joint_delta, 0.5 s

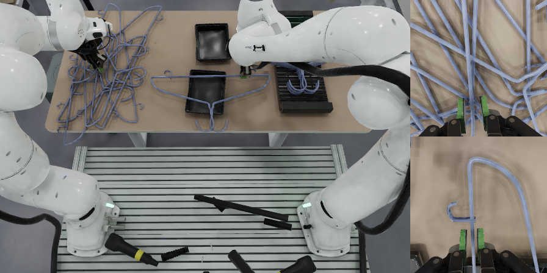R joints 29 7 2 -124 -1 131 121, 478 -133 52, -1 -2 -100, -100 -2 1, 12. L joints -13 4 15 -131 0 136 30, 522 430 33, 0 -1 -100, -46 -89 1, 20. Camera -192 7 945, 42 0 -91, 0 -100 0

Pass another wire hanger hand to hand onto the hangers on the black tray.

R505482499527501456503507 L502500498500500500500480
